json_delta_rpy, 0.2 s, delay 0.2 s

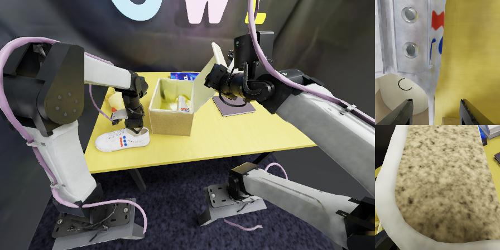R 295 -177 311, 88 6 -47, -17 -88 -44, 55. L 324 130 62, 1 6 -100, 100 -2 1, 36. Camera -98 7 549, 64 -17 -75, -17 -98 8

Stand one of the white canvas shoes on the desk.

{"right": {"grip": 0.62}, "left": {"position": {"x": 0.0, "y": 0.0, "z": -0.7}, "rotation": {"roll": 0.0, "pitch": 0.3, "yaw": 0.0}, "grip": 0.40}}
